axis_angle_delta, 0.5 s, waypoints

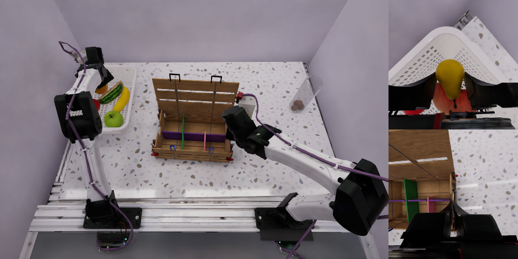R 297 -129 127, 76 0 -65, -8 -99 -9, 3. L 576 460 58, 51 52 -68, 74 -67 4, 71. Camera -118 14 850, 50 0 -87, 0 -100 0

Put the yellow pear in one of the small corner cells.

right position: 0.4 0.4 -0.9; rotation: 0.02 0.98 0.22 7.2; gripper: 0.0
left position: -0.2 -0.3 2.6; rotation: -0.09 0.42 -0.90 1.6; gripper: 3.0
